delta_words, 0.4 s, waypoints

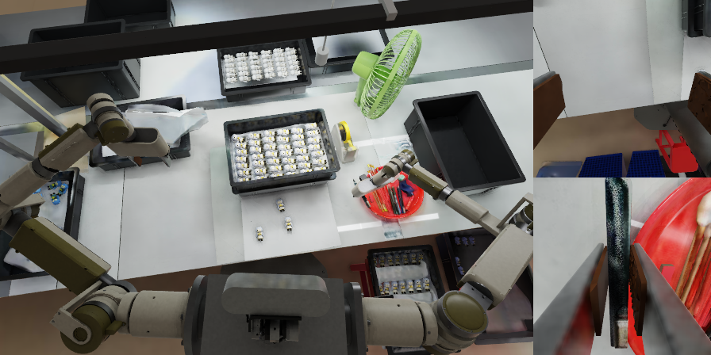R 394 1212 421, -3 100 8, 92 0 39, 13. L -361 817 389, 0 100 2, 100 0 -3, 84. Camera 1273, -1 93 38, 100 2 0

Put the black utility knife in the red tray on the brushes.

R right 128 up 8 near 7 cw 1 close 13 L right 0
